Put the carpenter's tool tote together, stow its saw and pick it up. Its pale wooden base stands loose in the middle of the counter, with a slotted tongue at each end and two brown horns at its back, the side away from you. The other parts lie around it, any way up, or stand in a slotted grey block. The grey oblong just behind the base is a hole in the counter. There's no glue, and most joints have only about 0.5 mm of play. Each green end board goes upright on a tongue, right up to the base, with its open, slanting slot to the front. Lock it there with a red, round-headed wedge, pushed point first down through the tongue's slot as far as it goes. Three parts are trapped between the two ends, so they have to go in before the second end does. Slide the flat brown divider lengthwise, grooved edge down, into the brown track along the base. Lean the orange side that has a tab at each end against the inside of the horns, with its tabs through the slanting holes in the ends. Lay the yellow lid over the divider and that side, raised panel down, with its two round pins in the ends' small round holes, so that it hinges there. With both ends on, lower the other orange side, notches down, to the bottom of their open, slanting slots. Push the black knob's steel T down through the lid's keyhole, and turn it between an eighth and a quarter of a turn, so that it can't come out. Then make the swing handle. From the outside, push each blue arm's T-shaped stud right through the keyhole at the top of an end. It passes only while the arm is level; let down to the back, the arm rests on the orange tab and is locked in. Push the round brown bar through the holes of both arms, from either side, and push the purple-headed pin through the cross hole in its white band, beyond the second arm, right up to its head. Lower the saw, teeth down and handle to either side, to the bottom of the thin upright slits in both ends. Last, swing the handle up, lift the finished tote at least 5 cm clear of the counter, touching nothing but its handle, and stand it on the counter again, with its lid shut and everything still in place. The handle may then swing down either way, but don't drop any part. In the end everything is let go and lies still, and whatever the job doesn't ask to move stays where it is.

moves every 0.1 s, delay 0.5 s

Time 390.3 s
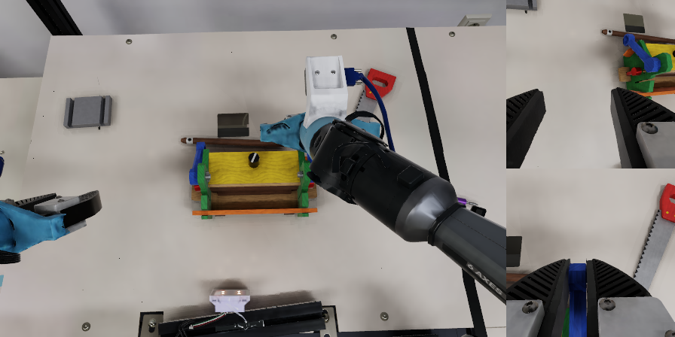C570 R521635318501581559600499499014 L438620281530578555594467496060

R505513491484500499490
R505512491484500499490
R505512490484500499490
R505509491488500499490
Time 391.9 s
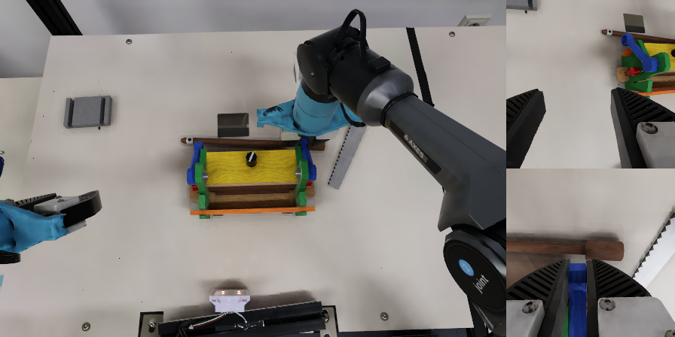C570 R520648314502600505600498500014 L438620281530578555594467496060

R503501496
R503500496
R502500497
R502500498
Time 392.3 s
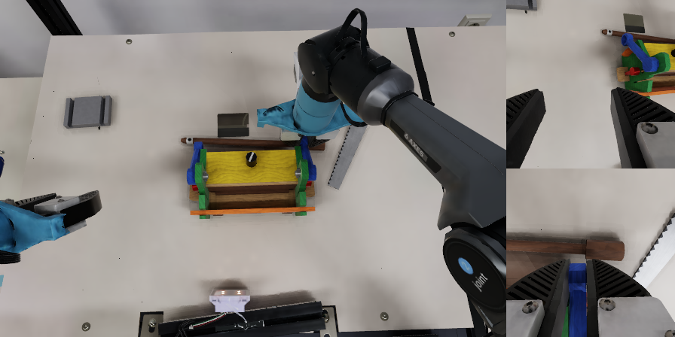C570 R520648314502600505600498500014 L438620281530578555594467496060

R502500498
R502500498
R502500498
R501500498
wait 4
R501500500500500499518
R501500500500500499518
R500500500500500500514
R499499502
R499499503
R499499503
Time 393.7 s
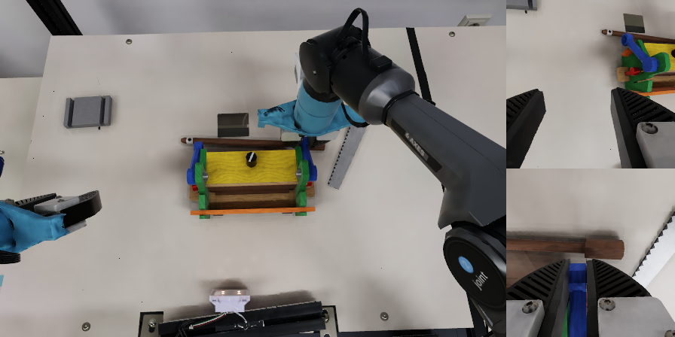C570 R521648313501600504600499499015 L438620281530578555594467496060

R499499502
R499499502
hold
R500488500
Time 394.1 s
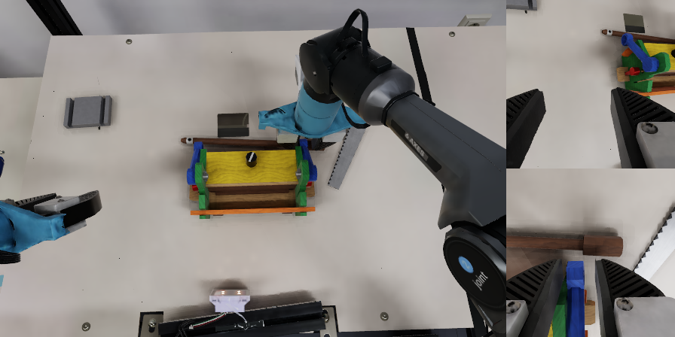C570 R521649312502600502600498499030 L438620281530578555594467496060

R500477499
R499472501502500501500
R499471501504500502500
R501480501502507504500
R502488501500515506500
R504495499497521508500
R506499498495524508500
R507502497494524508520
R506504497493524508520
